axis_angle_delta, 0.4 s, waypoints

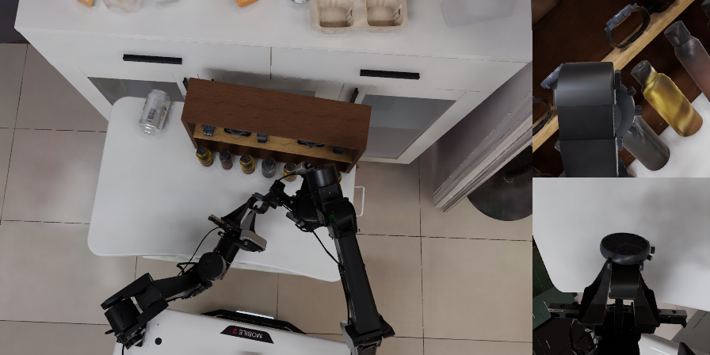R 360 -22 226, 3 61 -79, -23 -76 -60, 80. L 364 46 124, 94 -34 2, -26 -74 -62, 21. Camera 171 -27 1394, 21 4 -98, 18 -98 0

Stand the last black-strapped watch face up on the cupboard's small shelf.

right gripper: 7.9
left position: 0.0 0.1 1.0; rotation: -0.69 -0.69 0.21 2.4; gripper: 0.0
